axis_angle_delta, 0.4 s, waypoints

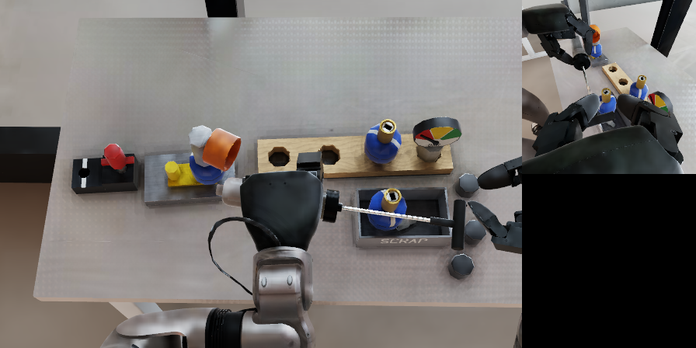R 269 -219 185, 39 82 -42, 90 -43 0, 20, tips -11 69 128, -11 97 125, -47 42 59. L 278 -35 136, 35 -25 -90, 91 -14 39, 34, tips 7 63 125, 9 105 132, 45 42 56. Camera 8 -4 865, 39 4 -92, 2 -100 -3

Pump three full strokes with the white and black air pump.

right position: 0.0 0.0 0.0; rotation: -0.13 -0.41 -0.90 0.1; gripper: 2.4; thumb: 0.0 0.0 0.0; index: 0.0 -0.1 0.0; middle: 0.0 0.0 0.0
left position: 0.0 -2.1 -0.1; rotation: 0.16 0.01 -0.99 3.1; gripper: 1.5; index: 0.0 0.0 0.0; middle: 0.0 0.0 0.0
